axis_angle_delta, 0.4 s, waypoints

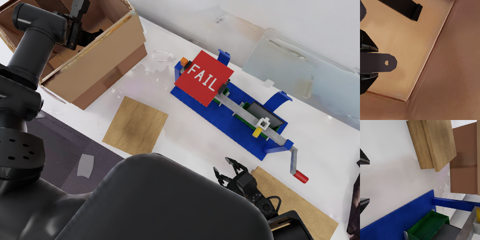R 235 -112 115, 32 75 -57, 92 -39 0, 48. L 434 527 101, 36 -26 -89, 3 -96 29, 29. Camera 159 20 966, 17 9 -98, 47 -88 0

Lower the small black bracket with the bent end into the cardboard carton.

right position: 0.0 0.0 0.0; gripper: 4.9
left position: 0.4 -0.2 -1.3; rotation: 0.06 0.21 0.98 0.9; gripper: 0.0
